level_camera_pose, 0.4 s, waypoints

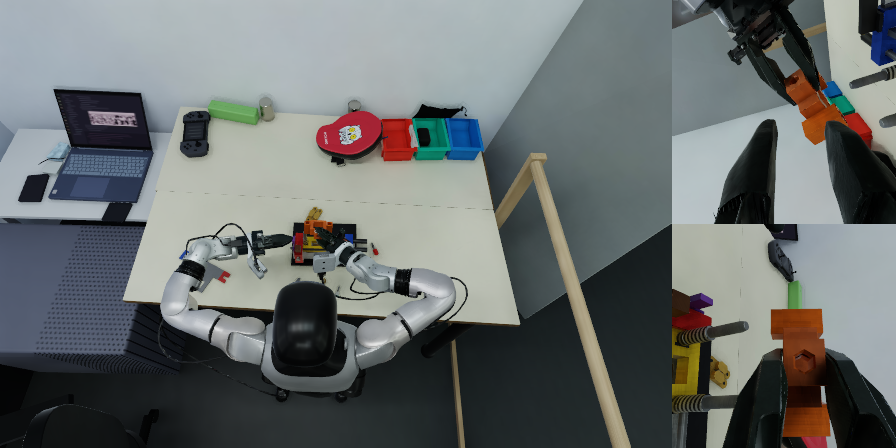R -27 911 462, -70 23 67, 6 -92 38, 20. L -106 897 436, 98 10 20, -15 96 25, 25. Camera 1126, 2 88 48, 100 -2 0
R493728365430523567506408538020 L474724359598510520485596525025

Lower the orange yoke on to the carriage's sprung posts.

R491732367431506572502400510000
